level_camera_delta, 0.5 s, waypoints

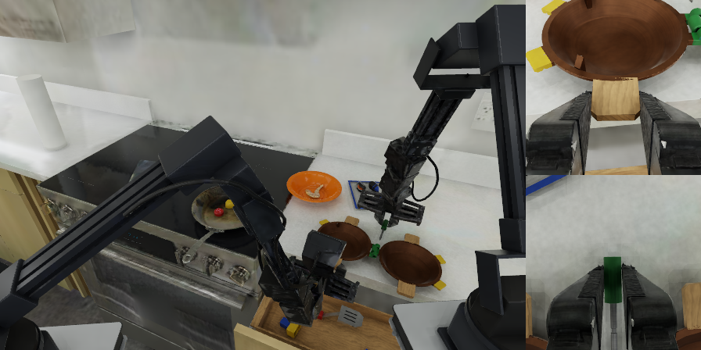R 326 558 625, 26 86 44, 87 -1 -49, 13. L 162 566 495, 45 36 82, 88 0 -48, 34. Camera 596, 0 54 84, 100 0 0

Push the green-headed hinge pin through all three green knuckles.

R490500490500499501487 L499501500501501499466
